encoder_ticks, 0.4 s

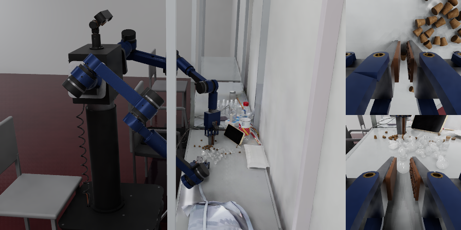R joints -40 64 -43 23 -60 43, 493 -135 14, 18 96 -21, 98 -18 1, 16. L joints 5 93 -37 -97 72 1, 530 105 15, 0 0 -100, -79 -61 0, 7. Camera 513 -1776 858, -10 93 -34, 99 10 0
1592,2771,1563,2305,1368,2532,16,2109,3102,1627,940,2865,2055,7

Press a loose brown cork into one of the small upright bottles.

1592,2771,1563,2305,1368,2532,11,2069,3100,1589,942,2882,1814,3
